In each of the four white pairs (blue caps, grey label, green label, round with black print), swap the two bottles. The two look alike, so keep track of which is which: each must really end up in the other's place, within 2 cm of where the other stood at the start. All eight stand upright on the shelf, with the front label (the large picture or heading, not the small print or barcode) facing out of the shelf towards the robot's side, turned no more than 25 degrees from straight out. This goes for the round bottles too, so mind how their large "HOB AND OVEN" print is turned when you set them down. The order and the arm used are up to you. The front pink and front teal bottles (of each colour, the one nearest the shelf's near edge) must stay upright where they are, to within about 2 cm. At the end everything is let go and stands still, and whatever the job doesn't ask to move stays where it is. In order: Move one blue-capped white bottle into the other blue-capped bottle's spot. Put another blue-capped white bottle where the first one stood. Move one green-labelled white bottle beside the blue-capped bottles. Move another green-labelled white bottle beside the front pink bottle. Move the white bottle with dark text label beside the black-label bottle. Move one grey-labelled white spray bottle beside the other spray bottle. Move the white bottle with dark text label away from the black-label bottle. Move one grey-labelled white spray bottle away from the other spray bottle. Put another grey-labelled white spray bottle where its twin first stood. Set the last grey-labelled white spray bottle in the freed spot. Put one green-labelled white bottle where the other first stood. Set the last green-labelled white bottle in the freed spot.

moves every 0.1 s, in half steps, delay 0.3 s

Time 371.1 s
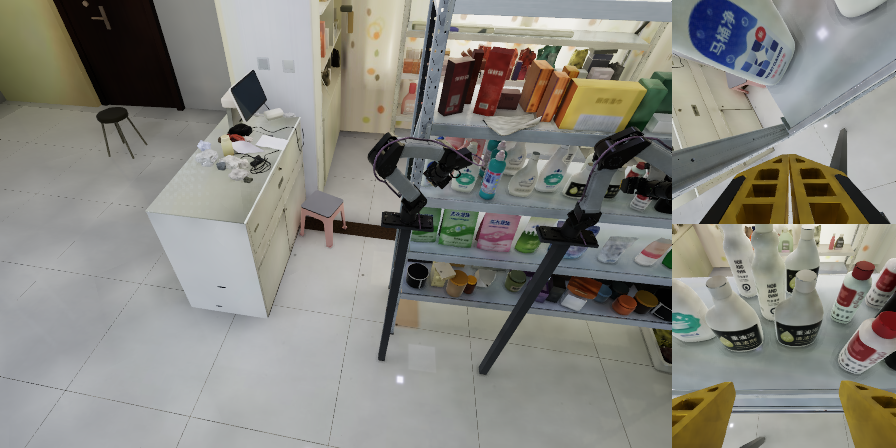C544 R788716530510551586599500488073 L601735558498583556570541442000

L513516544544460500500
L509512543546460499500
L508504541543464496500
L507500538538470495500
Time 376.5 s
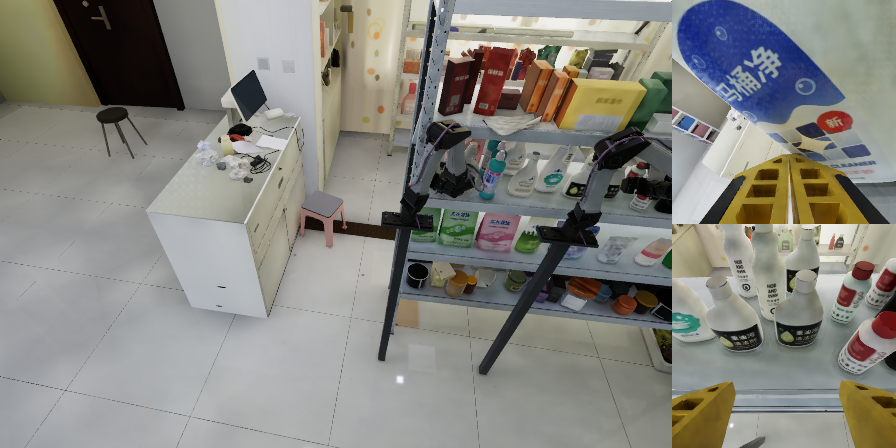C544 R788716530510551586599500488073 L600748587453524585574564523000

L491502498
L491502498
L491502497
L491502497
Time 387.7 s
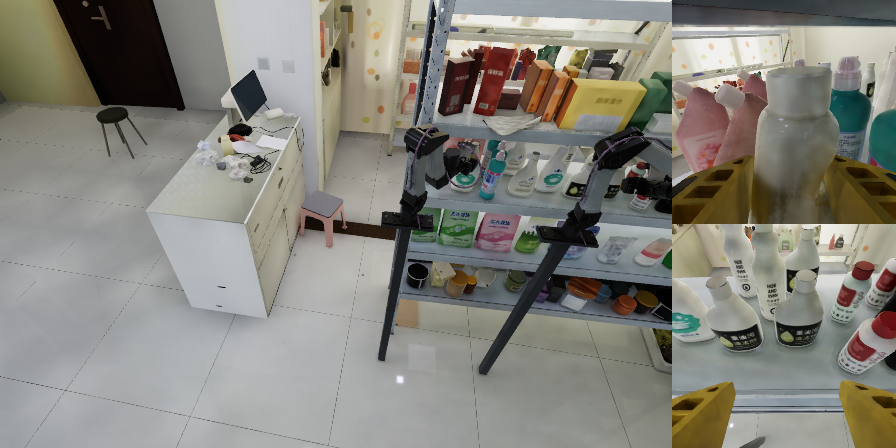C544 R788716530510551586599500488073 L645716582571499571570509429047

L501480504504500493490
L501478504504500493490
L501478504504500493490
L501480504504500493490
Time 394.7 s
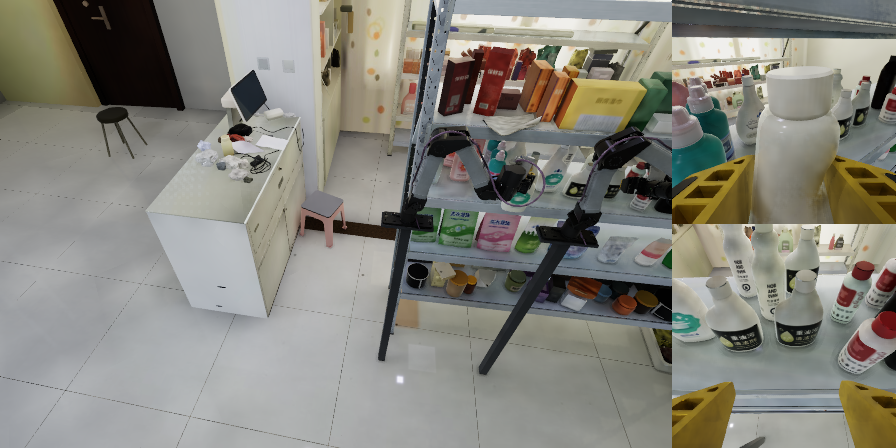C544 R788716530510551586599500488073 L684707540565503576576499435046

L560534511507500517490
L565532514507500517490
L583530519506500515490
L563534517505500515490
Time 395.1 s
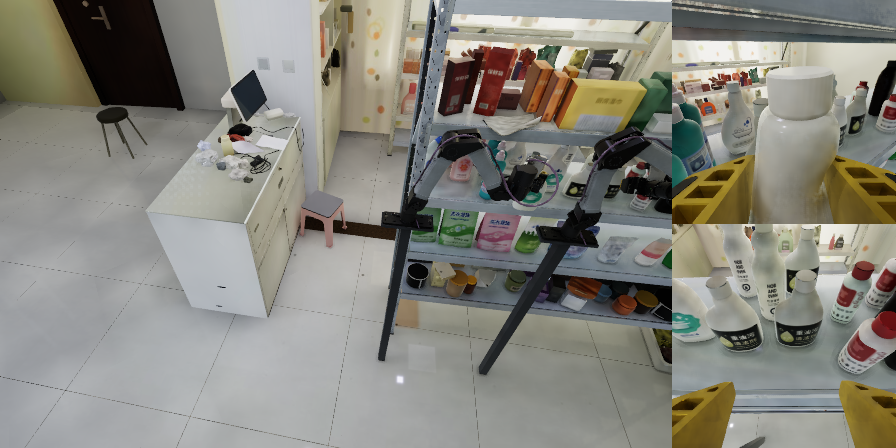C544 R788716530510551586599500488073 L695706541565501576576498435046

L563536517505502517490
L568538519505502517490
L587538524505502517490
L564544520504502522490
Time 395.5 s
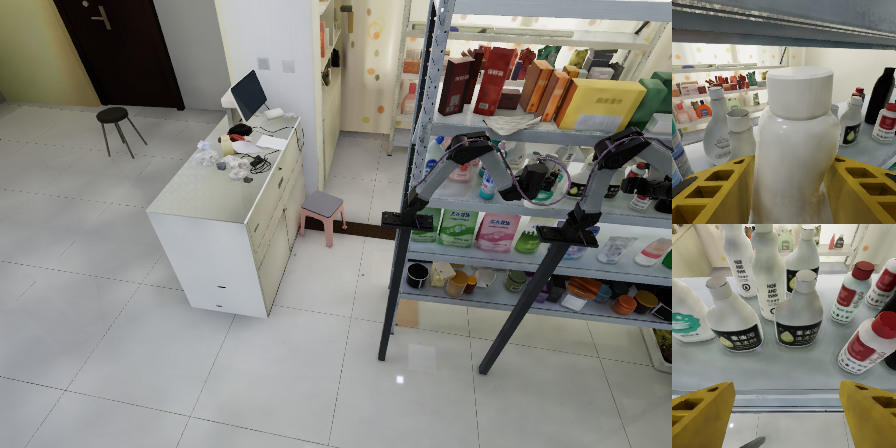C544 R788716530510551586599500488073 L706705543564498576576496436046

L563548523505502524490
L567548528505502524490
L577546529504504522490
L578546537504504522490
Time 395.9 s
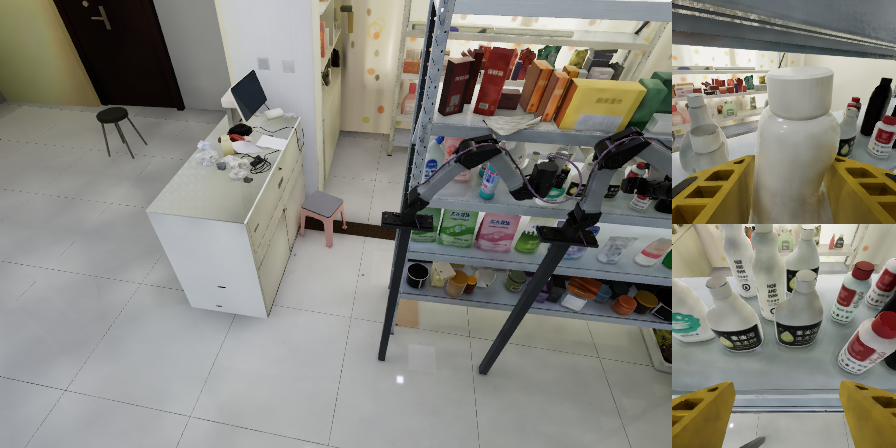C544 R788716530510551586599500488073 L717704546564495577576493436046

L575546542505502525490
L571546542506502527490
L566546541507502529490
L558550539507504531490
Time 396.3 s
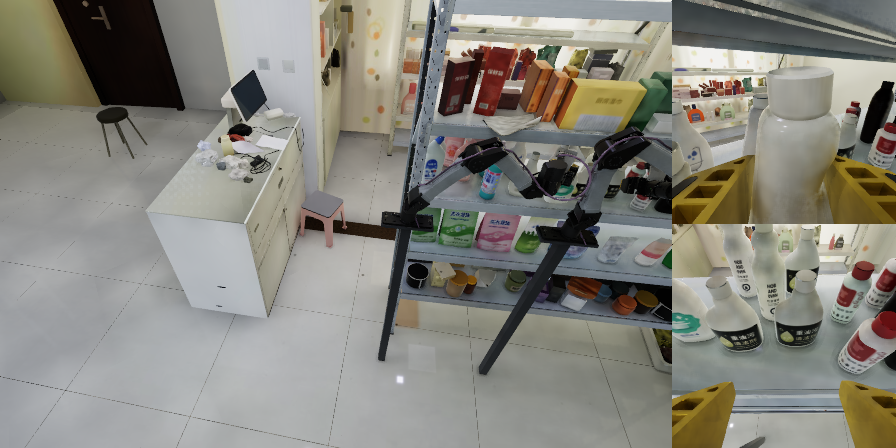C544 R788716530510551586599500488073 L728703551564493577576492436046

L555552538510504533490
L500500500500500500490
L500500500
L489502497
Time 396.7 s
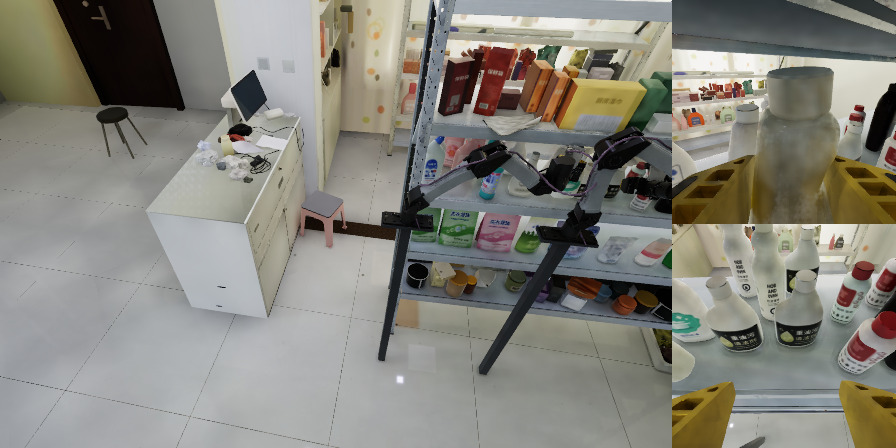C544 R788716530510551586599500488073 L736704556564493577577494436046

L492502502
L494502500
L494504500500500506490
L494506502500500506490
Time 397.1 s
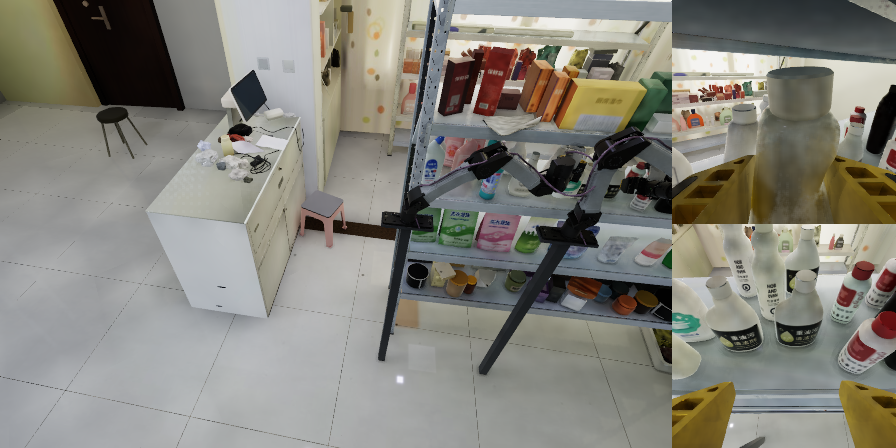C544 R788716530510551586599500488073 L736703557563491577577493436046

L494506500500500506490
L496504501500500506490
L496498501
L496492501
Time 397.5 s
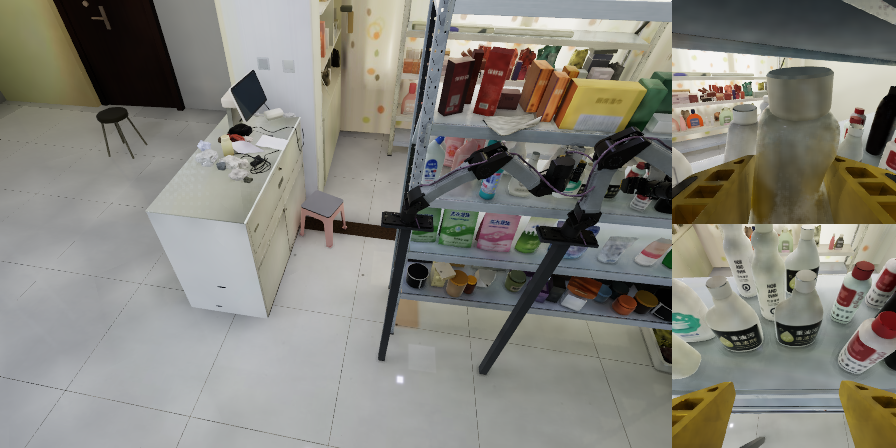C544 R788716530510551586599500488073 L736704557563491577577493436046

L498492501
L498490499
L498490501
L498490501
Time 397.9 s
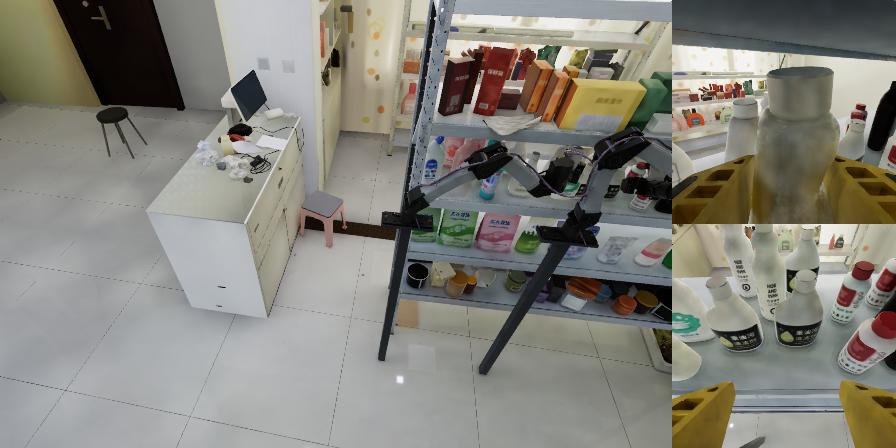C544 R788716530510551586599500488073 L736706557563492577577494436046

L498494501
hold
L502504499
L502504499
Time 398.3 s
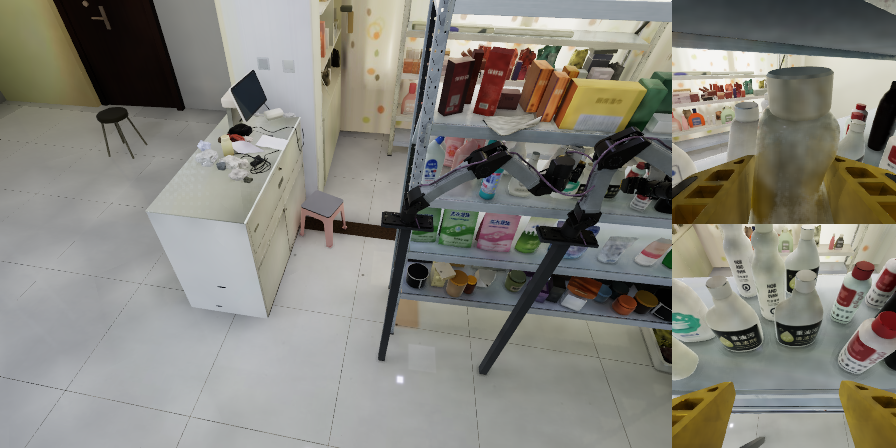C544 R788716530510551586599500488073 L735704557563492577577494436046

L499520488499500504490
L495534476500498506490
L497550476501500512490
L503554476503502516490
L506542484501504512490
L509542495502504514490
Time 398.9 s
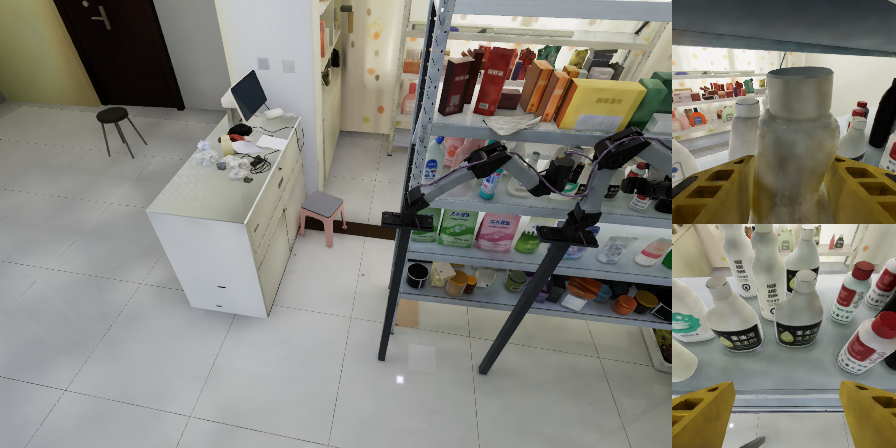C544 R788716530510551586599500488073 L735707556563495577577497437046

L511548501503504516490
L513550502503504518490
L519536509502504514490
L522524518503502510490
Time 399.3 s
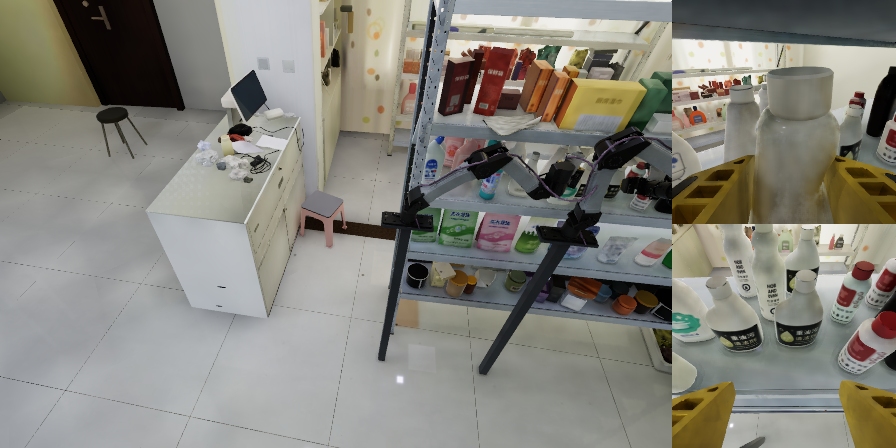C544 R788716530510551586599500488073 L735709553565497576576499435046

L522520517502502506490
L518516518
L514522512
L513530509
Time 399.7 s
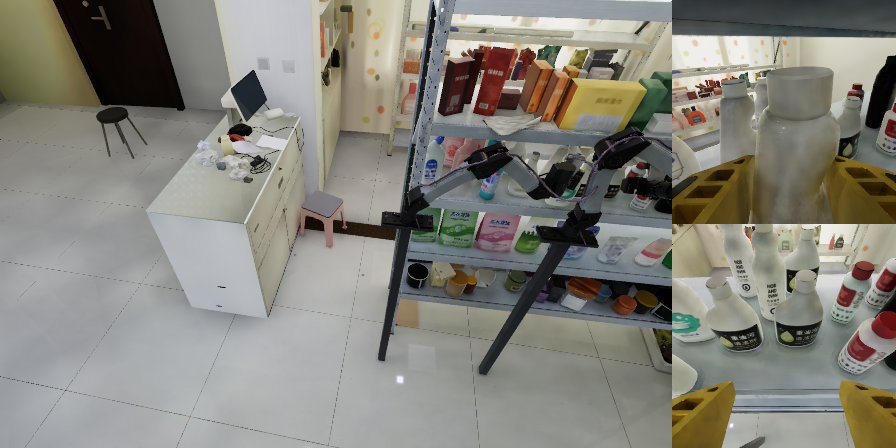C544 R788716530510551586599500488073 L736710554566499575575502434046

L514530506
L514530506
L512530505
L510534505502500506490
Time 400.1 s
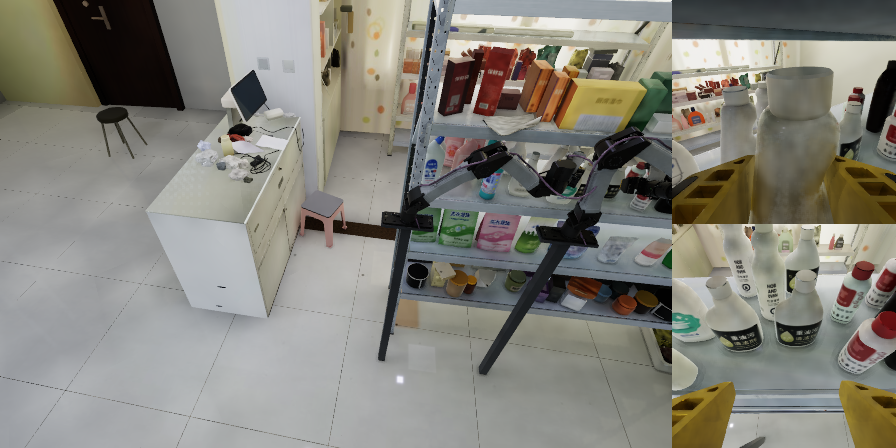C544 R788716530510551586599500488073 L736709555566498575575501434046

L506532505502500508490
L503520503
hold
L498488499
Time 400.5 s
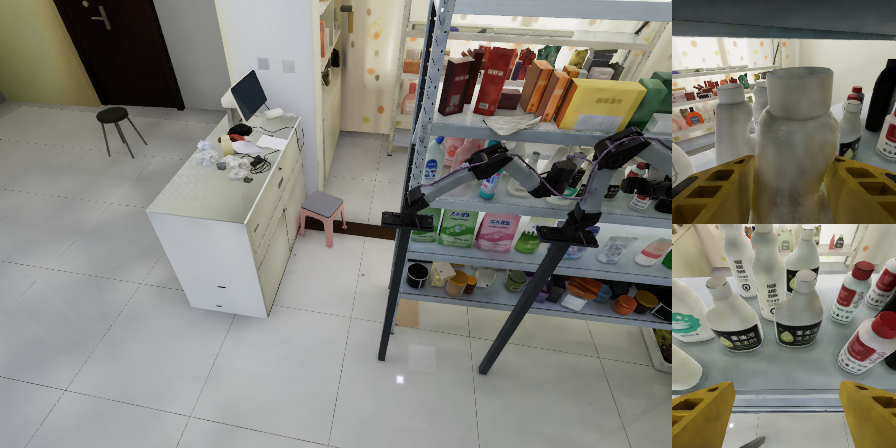C544 R788716530510551586599500488073 L738712555567499575575502434046

L498486499
L498486499
L498480501
L499472504499498498490
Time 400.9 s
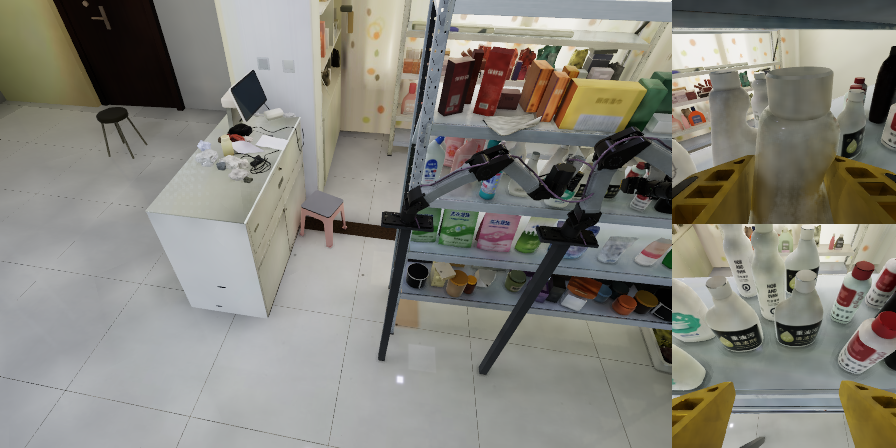C544 R788716530510551586599500488073 L738715555567500575575505434046

L505476511500498500490
L510480520501496502490
L514484527
L516498533502494506490
L515516531500496508490
L516532526501496510490
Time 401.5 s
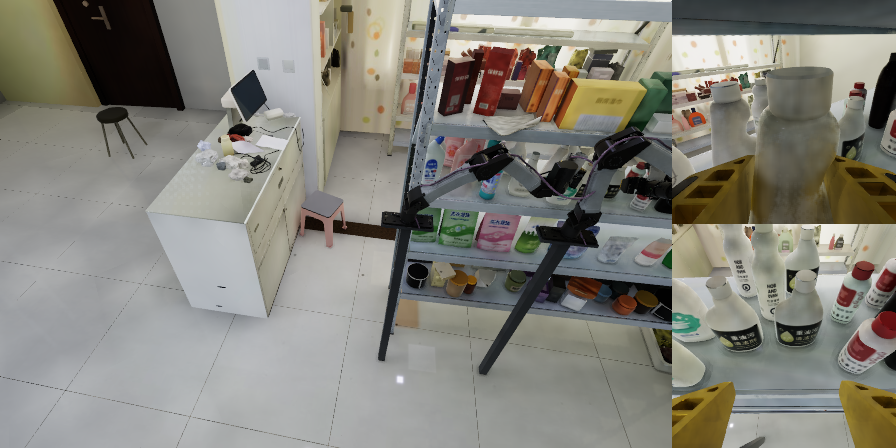C544 R788716530510551586599500488073 L740709557566498575575503434046

L511538517500498508490
L505536511
L501546504500500506490
L499556498499500511490
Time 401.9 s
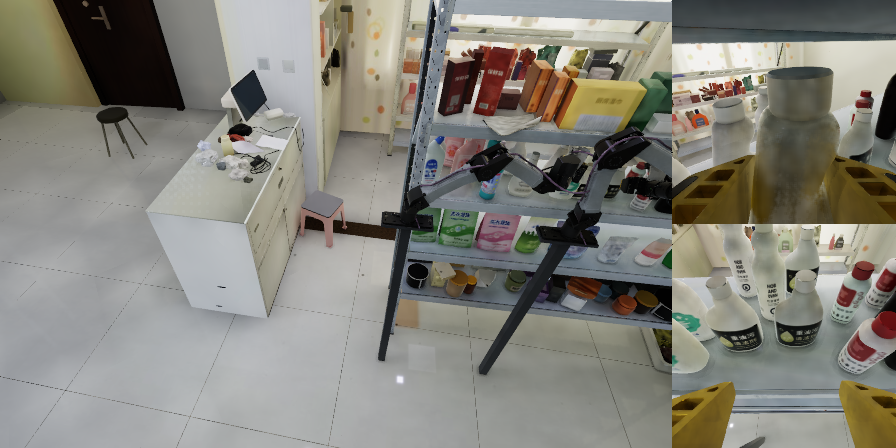C544 R788716530510551586599500488073 L742708561564498577577503436046

L499584496499500519490
L499608496498500528490
L499622496498498534490
L499606496499498532490
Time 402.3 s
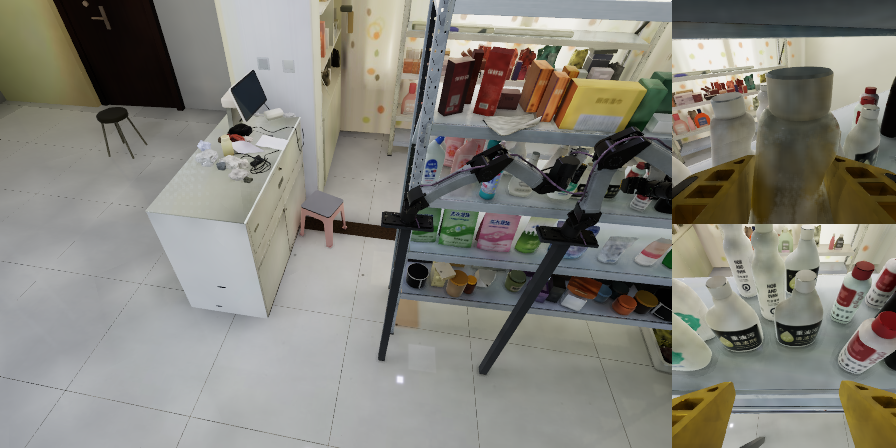C544 R788716530510551586599500488073 L742710562564498577577504436046

L497584497499498525490
L496576495499500523490
L496576495499500523490
L497576497499500523490
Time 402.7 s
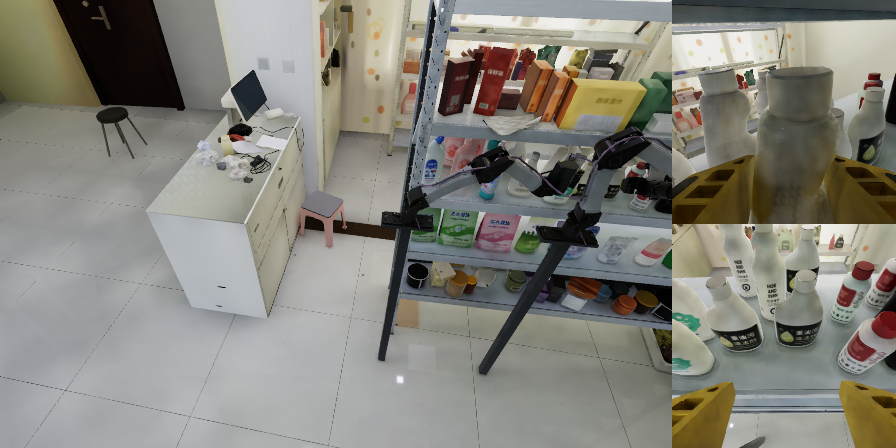C544 R788716530510551586599500488073 L742716562563502577577508437046

L496576495499500523490
L497576497499500523490
L495574497499498523490
L497530497500500506490
L501484496500502492490
L501484498500502494490
L501486498
L501486498
L501486498
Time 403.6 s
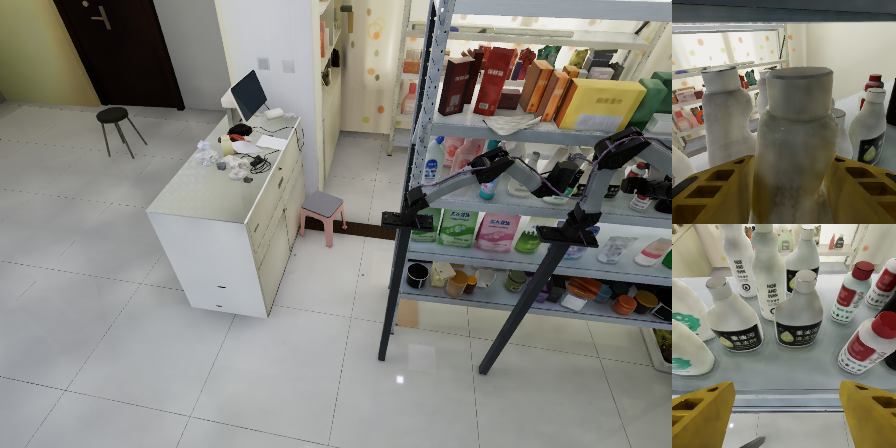C544 R788716530510551586599500488073 L741716562563501578577506437046

L502486499
L501486498
L503486497
L503488497
L502488499
L502488499
L502488499
L503488497
L501488498
L502488499
L502488499
L502490499
L500490500
L500490500
L500490500
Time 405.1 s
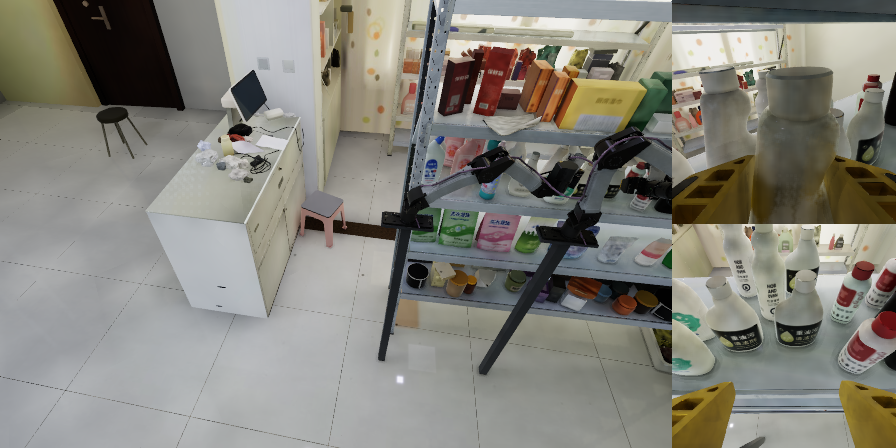C544 R788716530510551586599500488073 L742716562564501577577506436046

L498490501
L498490501
L499490502
L499490502
L499490502
L498490501
L498490501
L498492501
L499492502
L498492501
L498492501
L498510501499498498528
L499528502499498498528
L501530502499500498521
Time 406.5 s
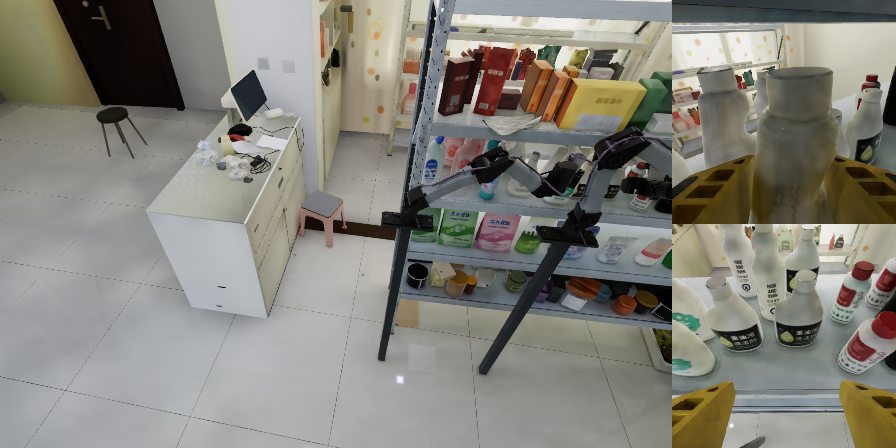C544 R788716530510551586599500488073 L742716562564501577577506436046

L500552500499500511500
L502542499499500517500
L502526499500498521500
L502530501499498523500
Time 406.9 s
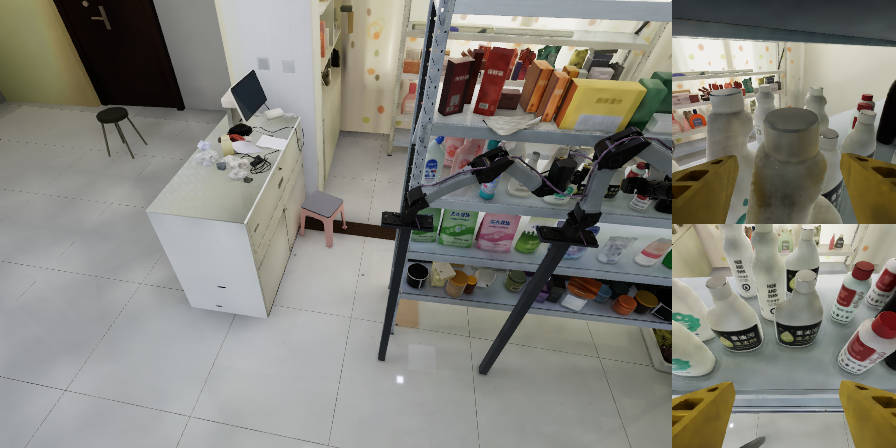C544 R788716530510551586599500488073 L742710562564493577577498436073

L501540502499498525500
L499552502500500527500
L498556501500500527500
L489558493499498525500
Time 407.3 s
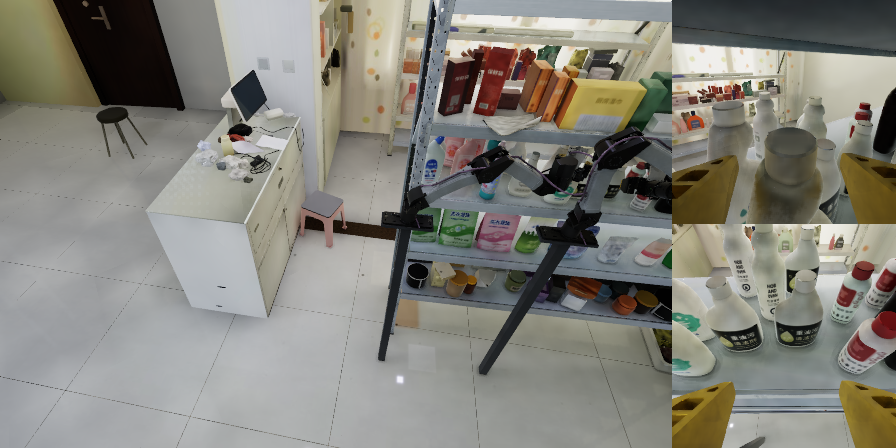C544 R788716530510551586599500488073 L742707562564492577577496436073

L482560482499496525500
L474560476499496525500
L472550469499498523500
L468542468497498520500
L464534471497496518500
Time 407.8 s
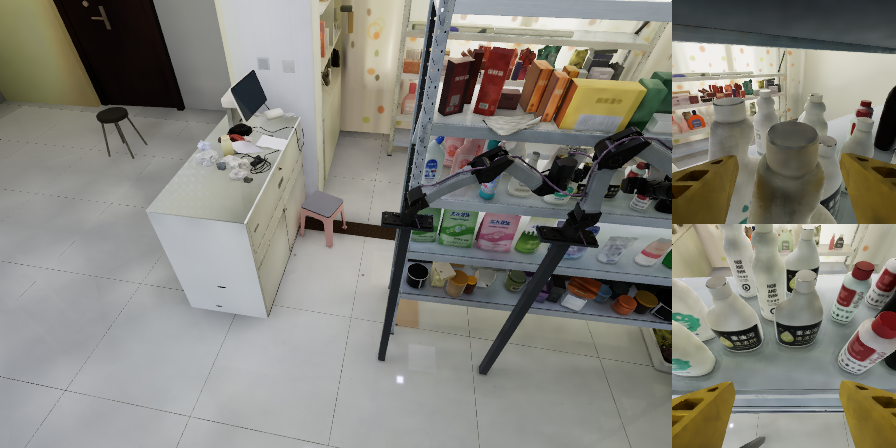C544 R788716530510551586599500488073 L741709561563493577577498437073

L441542478491488519500
L422552482483484522500
L409558483480480525500
L404560485481480527500
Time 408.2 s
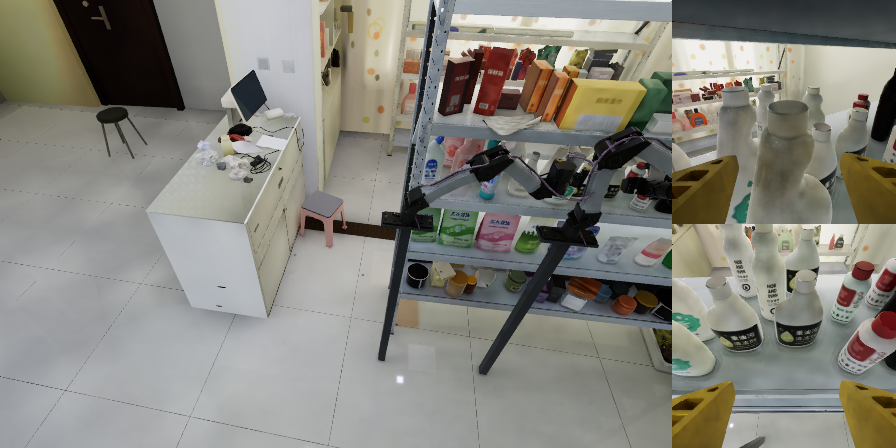C544 R788716530510551586599500488073 L737710556563495578578498437073

L400564486483478528500
L394574488484478532500
L416576492489482533500
L414574492491484534500
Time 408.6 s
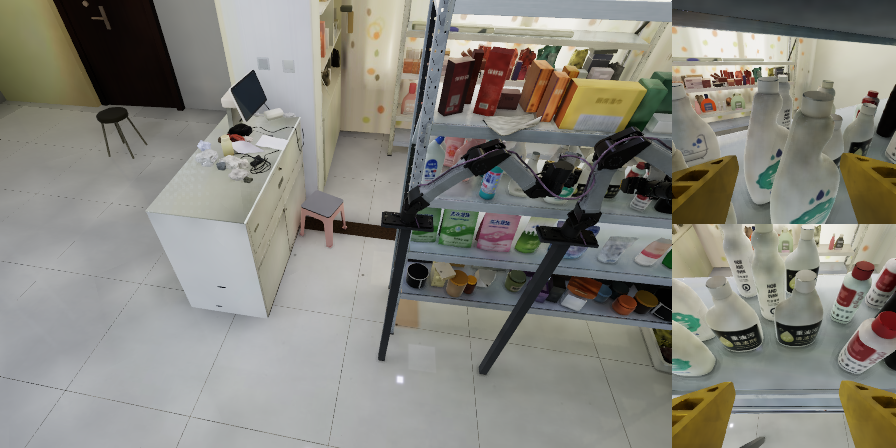C544 R788716530510551586599500488073 L724709553557502582582492443073

L404574493491484534500
L389574491491482538500
L406564492493484533500
L404558493495484533500
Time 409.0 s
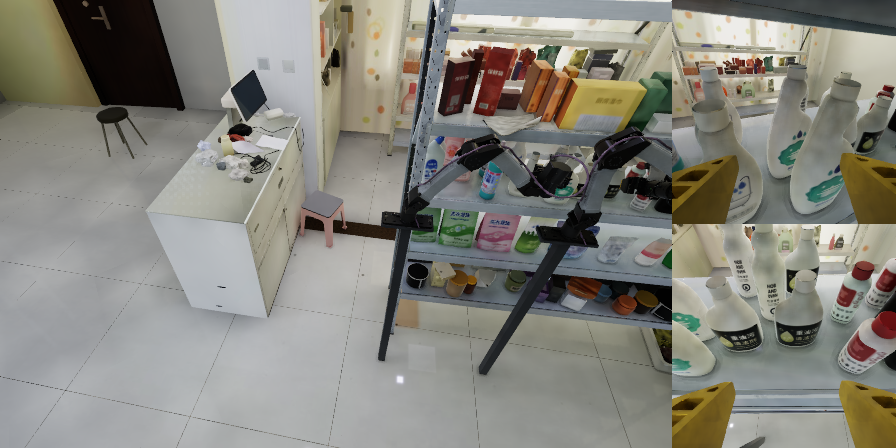C544 R788716530510551586599500488073 L713712551551510585586491449073

L393564496496484535500
L382570497497484538500
L375562500497484538500
L371556501499484538500
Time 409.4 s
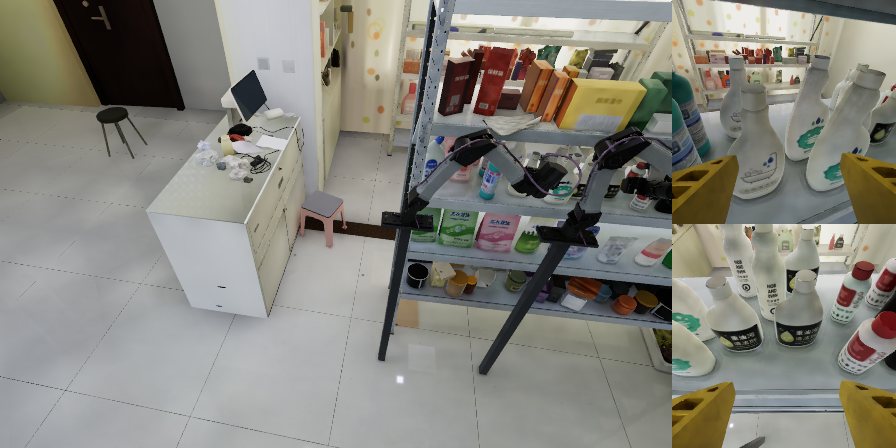C544 R788716530510551586599500488073 L703712549547516587588489454073

L378556503501484537500
L375556506501484537500
L371556509501484539500
L376554510503486539500
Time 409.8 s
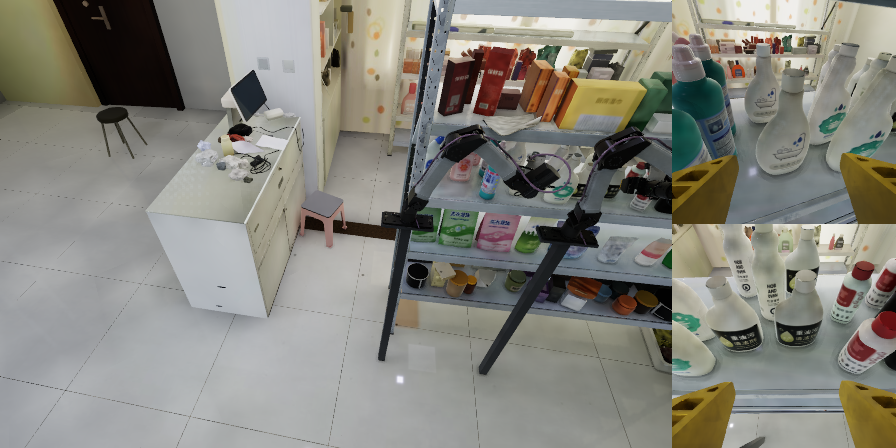C544 R788716530510551586599500488073 L690713547542522588591489459073

L370548513504486541500
L365546515502486541500
L367546516502488541500
L363544518502488541500
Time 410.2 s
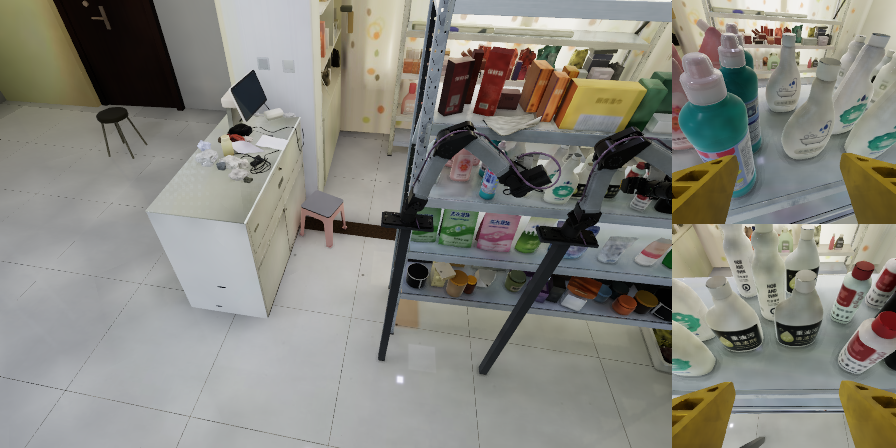C544 R788716530510551586599500488073 L678714547538528588593489464073

L361544518500488544500
L363544518499488544500
L360542519497488547500
L354540520498488549500
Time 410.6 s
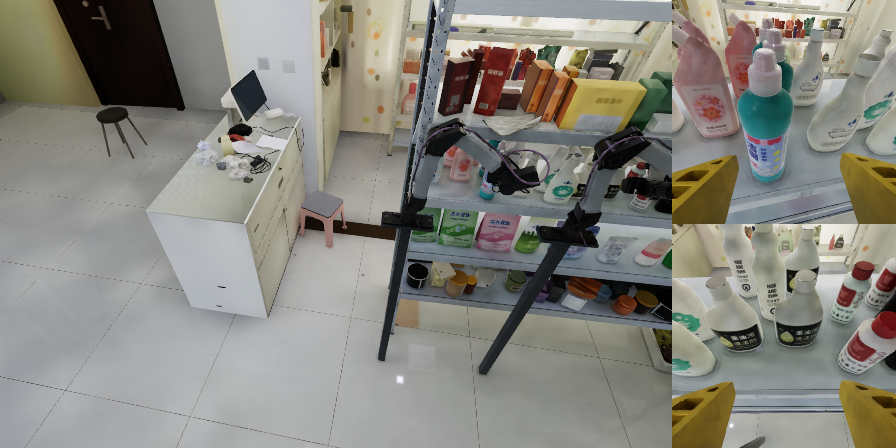C544 R788716530510551586599500488073 L665714548533532589595490469073

L349538520498488549500
L376536518502490548500
L380532517502490548500
L384530518504490547500
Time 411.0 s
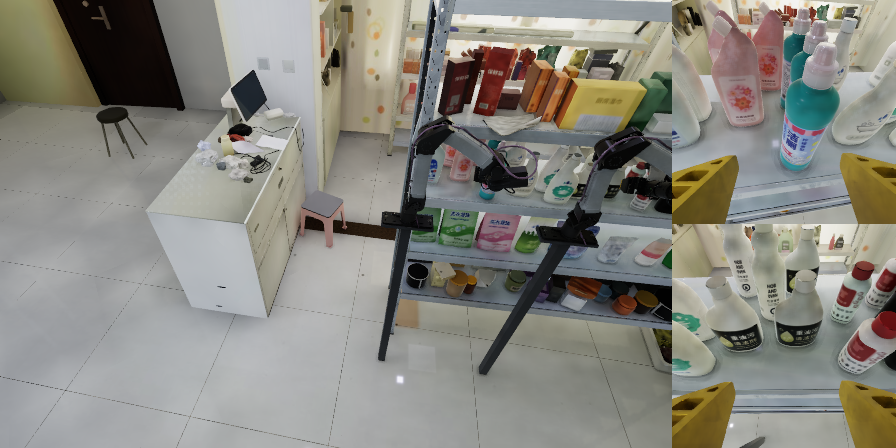C544 R788716530510551586599500488073 L651715550527539588596491475073

L380528519504490547500
L385524520504490547500
L395524519505492546500
L409524517505494546500
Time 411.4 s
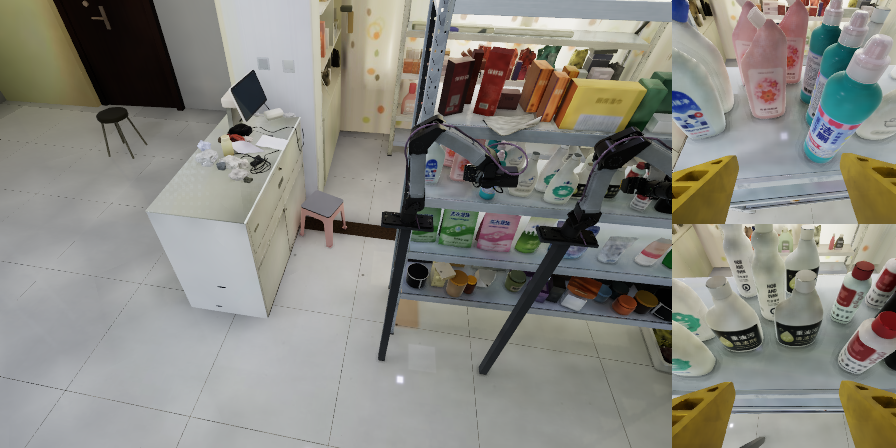C544 R788716530510551586599500488073 L642715551522543587598493479073

L415522515504494541500
L420516513502494535500
L422514513501494531500
L423514515501494531500
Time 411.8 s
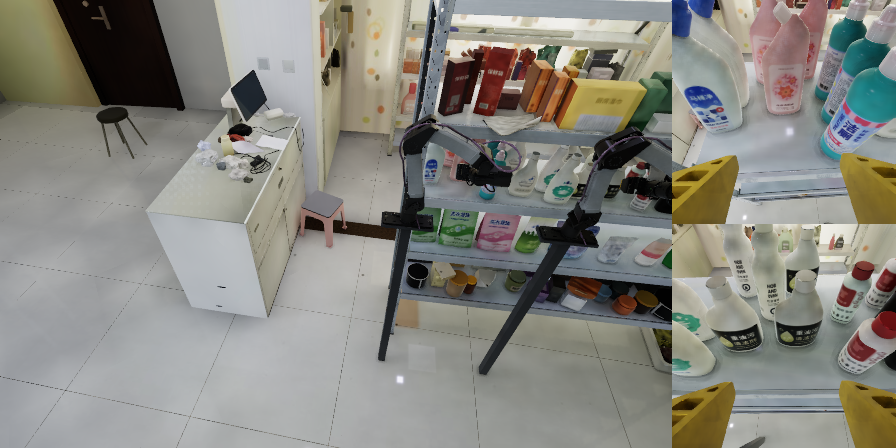C544 R788716530510551586599500488073 L636715551519547586598494482073

L423516515501494531500
L423518515501494531500
L425522516504494534500
L432526516505496538500
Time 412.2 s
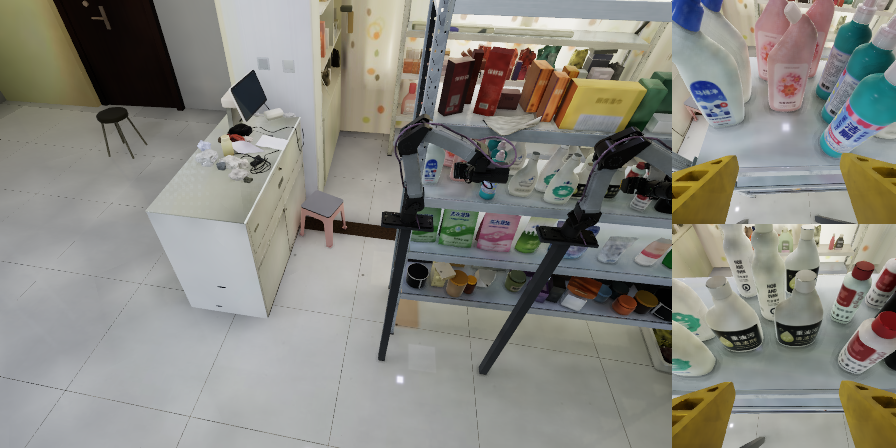C544 R788716530510551586599500488073 L633713551521550584598487484073

L438528514508496541500
L440528516508498541500
L440528516510498541500
L440526516510498541500
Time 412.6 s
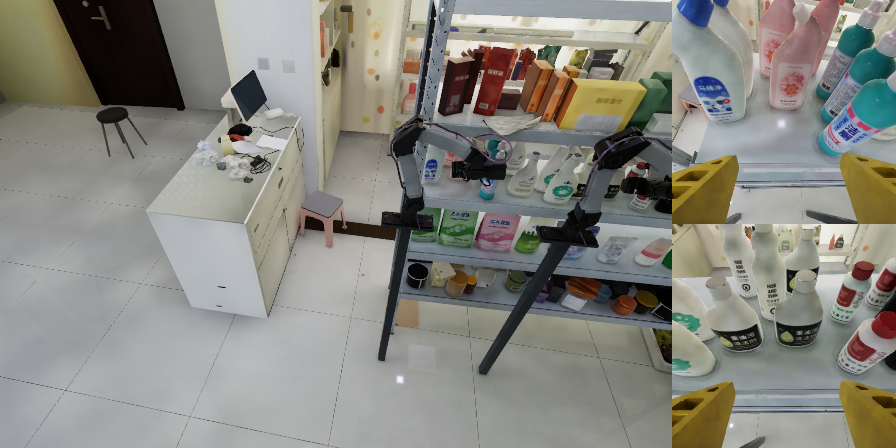C544 R788716530510551586599500488073 L631712551521551583598483485073

L446520514509498537500
L459508510507498531500
L469504507507500525500
L475502505506500519500
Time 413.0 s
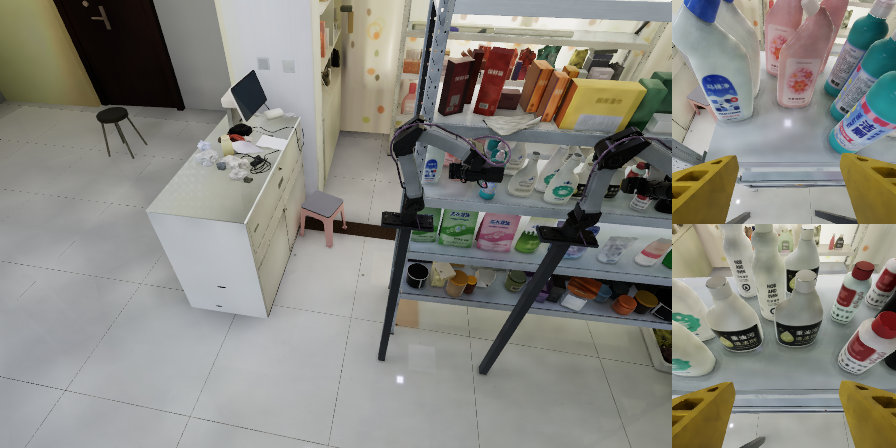C544 R788716530510551586599500488073 L628715552517552584599491486073

L481500506504500513500
L488498503505500509500
L494496502
hold
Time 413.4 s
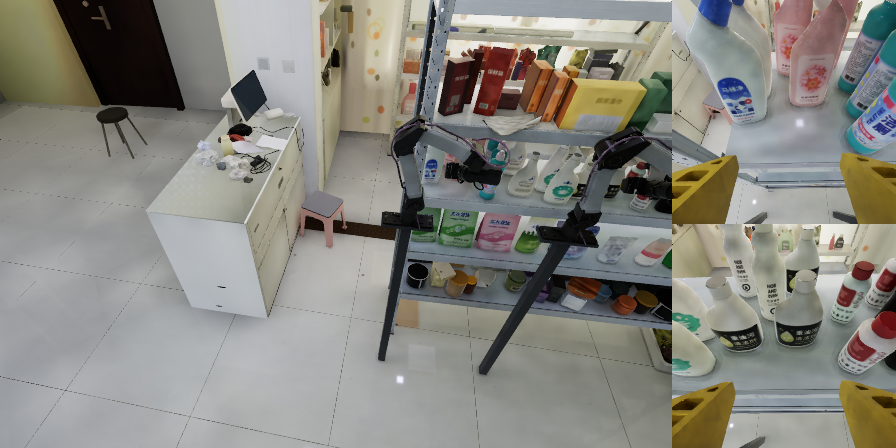C544 R788716530510551586599500488073 L625716552512552585599500486073

hold
L504498501
L504498501
L504500499
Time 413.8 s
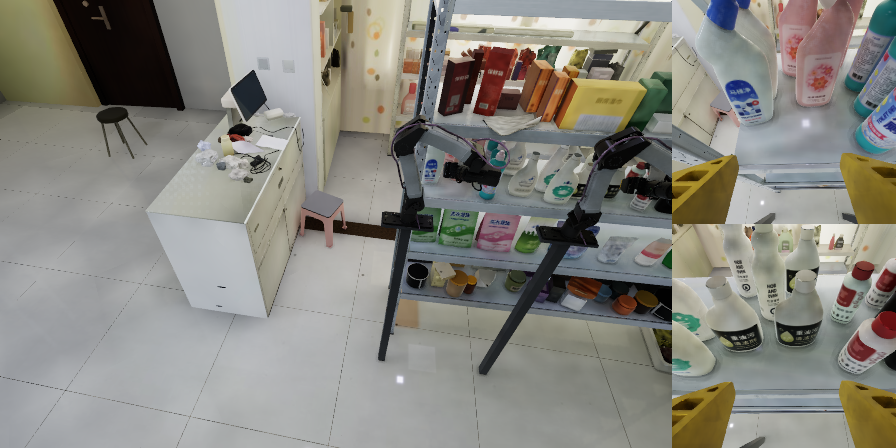C544 R788716530510551586599500488073 L623716553510551585599503486073

L504500499
hold
hold
hold
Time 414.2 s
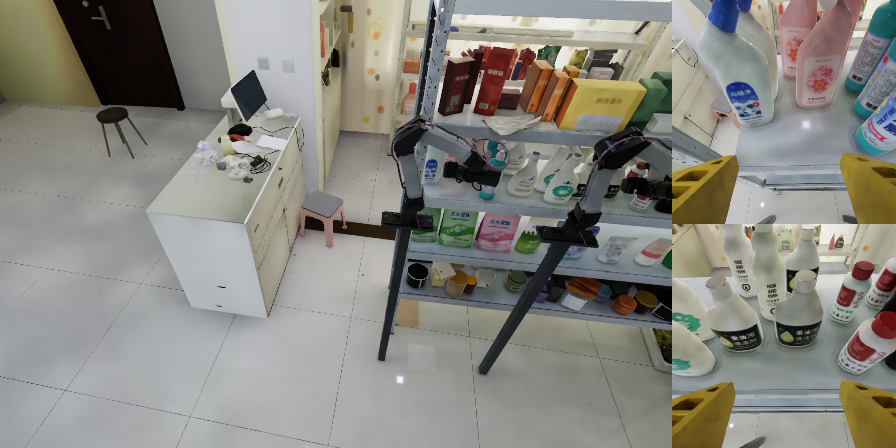C544 R788716530510551586599500488073 L623716553511550586599503486073

hold
hold
hold
hold
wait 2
